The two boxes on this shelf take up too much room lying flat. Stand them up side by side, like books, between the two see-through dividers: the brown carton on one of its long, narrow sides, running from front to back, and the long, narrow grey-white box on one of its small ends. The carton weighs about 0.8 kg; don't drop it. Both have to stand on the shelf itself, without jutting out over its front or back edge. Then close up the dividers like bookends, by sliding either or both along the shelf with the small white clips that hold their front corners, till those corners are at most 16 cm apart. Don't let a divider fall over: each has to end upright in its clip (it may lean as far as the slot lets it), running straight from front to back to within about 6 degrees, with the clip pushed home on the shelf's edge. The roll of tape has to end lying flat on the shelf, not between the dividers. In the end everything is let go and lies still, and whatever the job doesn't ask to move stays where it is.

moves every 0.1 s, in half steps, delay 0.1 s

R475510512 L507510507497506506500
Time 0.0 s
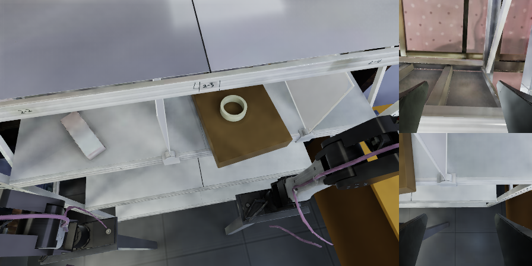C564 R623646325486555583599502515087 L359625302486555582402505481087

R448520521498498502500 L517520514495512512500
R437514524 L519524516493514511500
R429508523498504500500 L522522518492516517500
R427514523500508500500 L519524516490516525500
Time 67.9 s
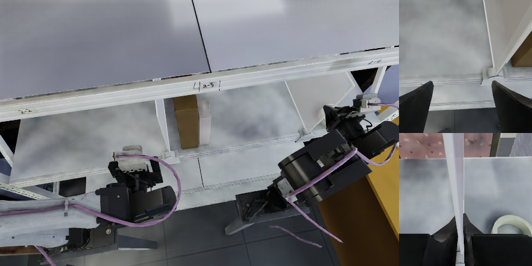C564 R603659355484505599599502516005 L455667312488531594599501512074

R498500500500500500500
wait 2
R492492497502502498496
R488484497504504496496
R482484494504508498496
R477486494502508500496
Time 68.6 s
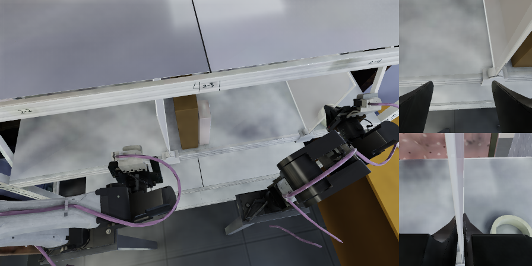C564 R603658355486505599599501514005 L455667312488531594599501512074

R474498495499508506496
R478508496499506510496
R482512496499504510496
R484508496499502508496
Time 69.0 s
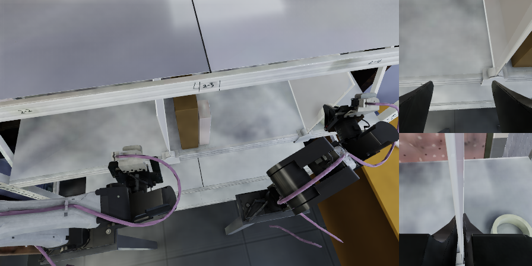C564 R602658355491505599600502509005 L455667312488531594599501512074

R484502498
R484500498
R482500498
R482500498
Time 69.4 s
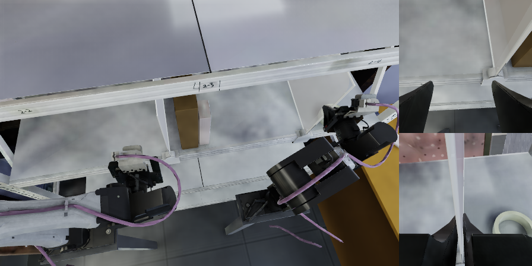C564 R602658355493505600600505507005 L455667312488531594599501512074

R486498499
R492498499
R496498500
hold
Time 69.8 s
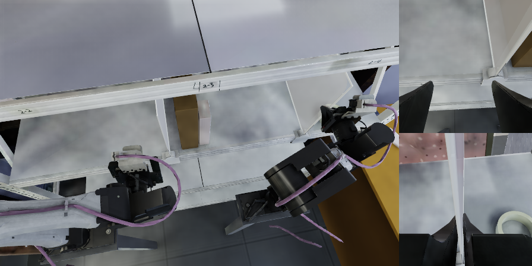C564 R600658354492505600600505508005 L455667312488531594599501512074

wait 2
R484500496
R472500495
R457498492
R451502491
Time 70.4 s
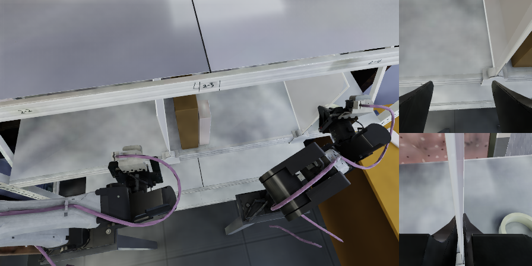C564 R597658354490504599599503510005 L455667312488531594599501512074

R443504488
R439504488498506502496
R439504488498508502496
R443502488500508502496
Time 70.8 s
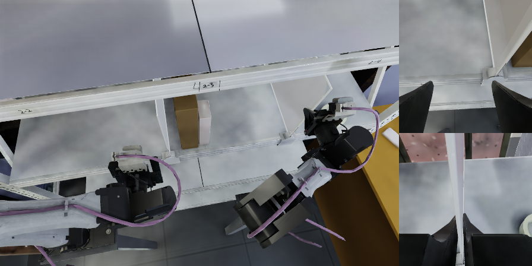C564 R584658352487504599599504513005 L455667312488531594599501512074

R447502491500510502496
R451504491498512502496
R453504491498514502496
R459498492500516500496
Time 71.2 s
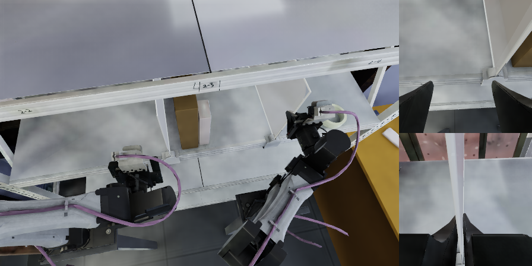C564 R571658349484504599599504516005 L455667312488531594599501512074

R471490493502520500496
R480482496504522498496
R490474497504524498496
R496468496506526499496
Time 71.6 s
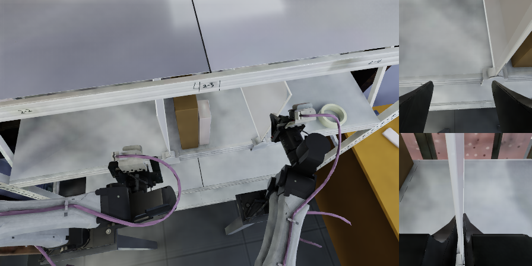C564 R557658347479504598598504520005 L455667312488531594599501512074

R502462496508526501496
R505458494508526501496
R504462496506526503496
R502468496504526502496
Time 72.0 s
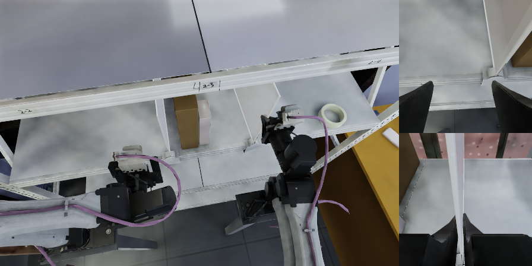C564 R550659346480505598598503520005 L455667312488531594599501512074

R502476498502526500496
R504482500500528500496
R502490502498528498496
R498498502498528498496
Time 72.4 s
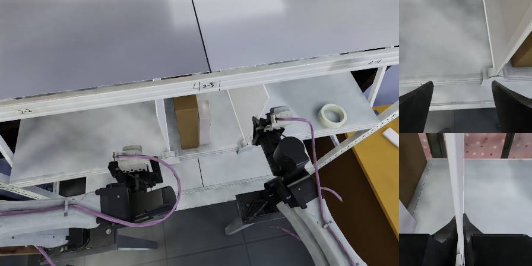C564 R543658344479505598598503520005 L455667312488531594599501512074

R490500499498526498496
R484504496498526498496
R476492498500526500496
R470482499500526502496
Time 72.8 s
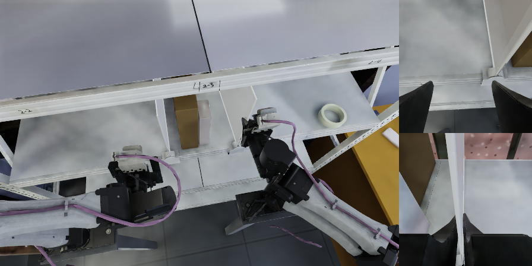C564 R535658343479505598598503521005 L455667312488531594599501512074

R490482501500526500496
R486480501502526500496
R470478499502524502496
R450482497502520500496
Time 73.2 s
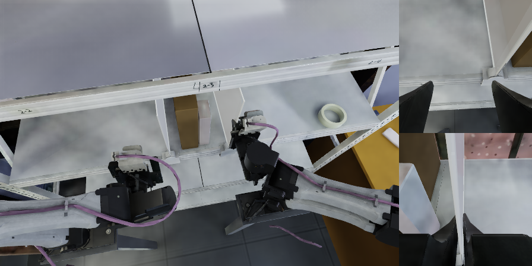C564 R527658341482505598598503517005 L455667312488531594599501512074

R448480497502518502496
R470478499502518502496
R474480499502516502496
R472482499502514504496
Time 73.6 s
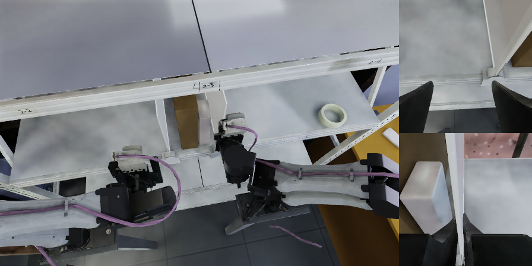C564 R516658340485505599599501515005 L455667312488531594599501512074

R472482501502514504496
R476482502502512504496
R478482502502512504496
R482482502502510504496
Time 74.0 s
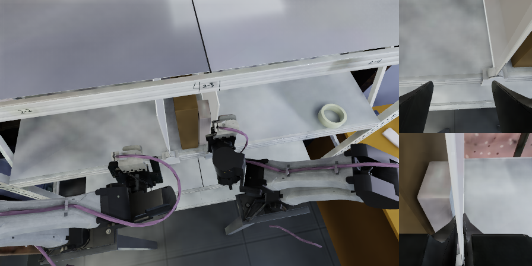C564 R511658339487505599599501513005 L455667312488531594599501512074

R492488503502508502496
R500494502502504500496
R504498502
R506504501500500496496
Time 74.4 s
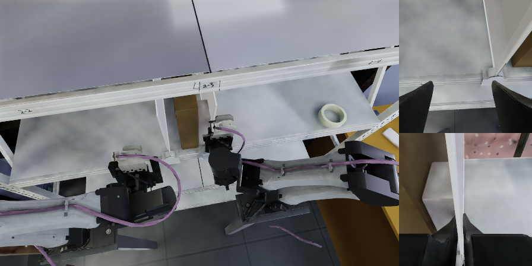C564 R510658339487505599599502513005 L455667312488531594599501512074

R502506498501496494496
R496502498501492494496
R496500500501494494496
hold
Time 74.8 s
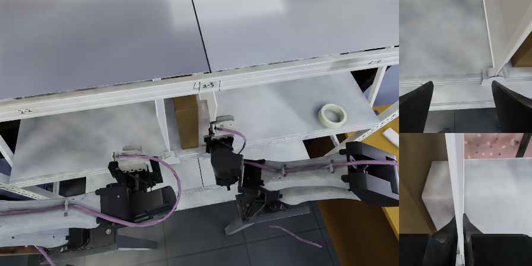C564 R510658338485504599599502515005 L455667312488531594599501512074

hold
hold
hold
hold
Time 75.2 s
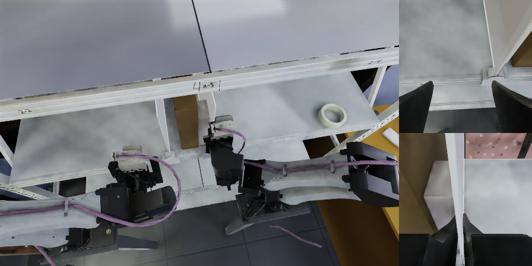C564 R509658338484505599599501516005 L455667312488531594599501512074

hold
hold
R495500491500498500530
R488498481502492500530
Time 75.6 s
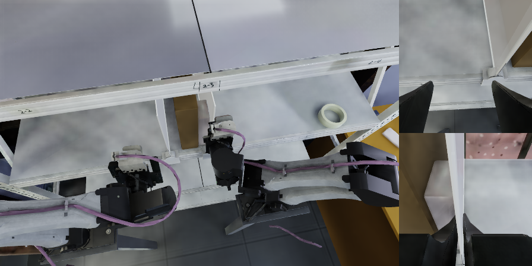C564 R509658338483505598599500517009 L455667312488531594599501512074

R488498477502494500522
R500506478
R502498478498500496500
R500484476496500498500
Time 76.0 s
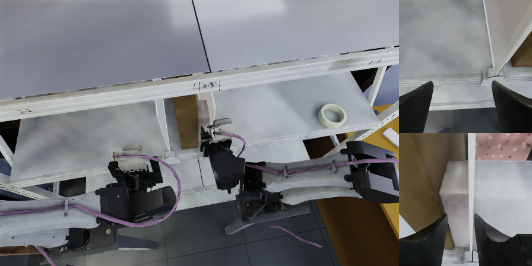C564 R506657335478503597597502522034 L455667312488531594599501512074

R501486468492498501500
R502484462489498507500
R506498458487496511500
R506506458485496515500
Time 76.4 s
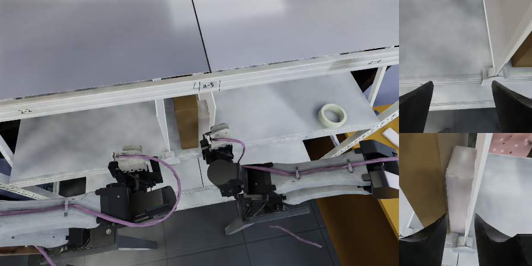C564 R507658329473511596596493528034 L455667312488531594599501512074

R503530472484502517466
R495548485486506521466
R495566493486508515485
R500564496489506505500
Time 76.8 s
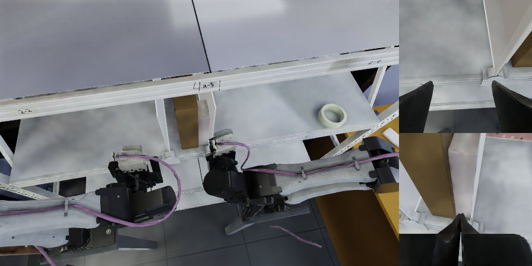C564 R508663324470517594595500531000 L455667312488531594599501512074

R504576496490506499500
R502584498488508499500
R504598498488510495500
R508580499490508495500
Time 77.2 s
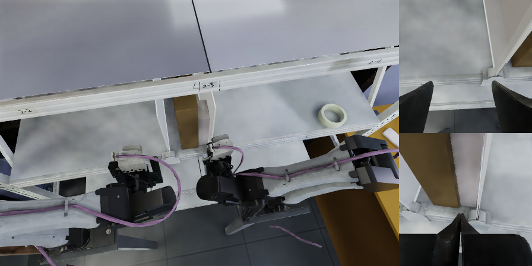C564 R506675323471523593596502529000 L455667312488531594599501512074

R514578501492510497500
R516580506494514497500
R522598506493516491500
R523578508495516493500
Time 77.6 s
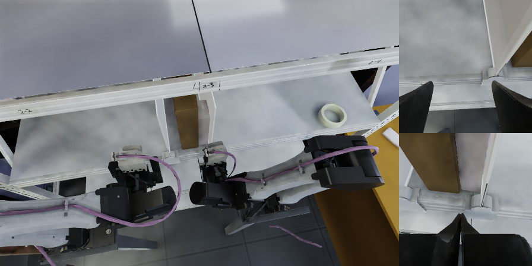C564 R505688322474529592596502527000 L455667312488531594599501512074

R533572513497518494500
R542572522499520494500
R552584525499520488500
R548562521501516486500
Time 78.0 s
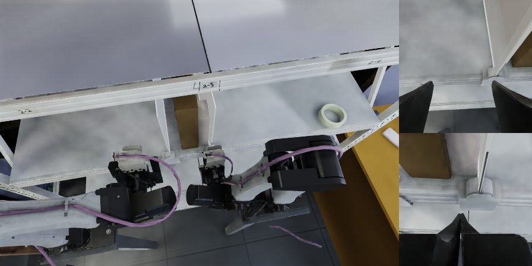C564 R507700323481533592598502520000 L455667312488531594599501512074

R540540520501510486500
R528522523503508492500
R530518527503506486500
R533516527504504480500
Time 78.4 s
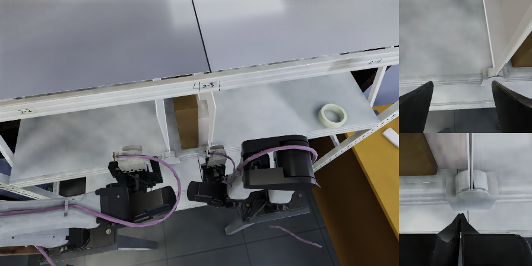C564 R508705326485535593599504515000 L455667312488531594599501512074

R529512529504502480500
R529514531504502478500
R531516529502500476500
R531518527503500474500
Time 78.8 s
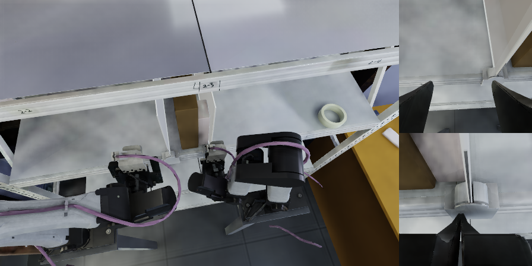C564 R507706330484534593599506515000 L455667312488531594599501512074

R532512525504504476500
R534506525506510480500
R532494525509514487500
R528486525511516493500
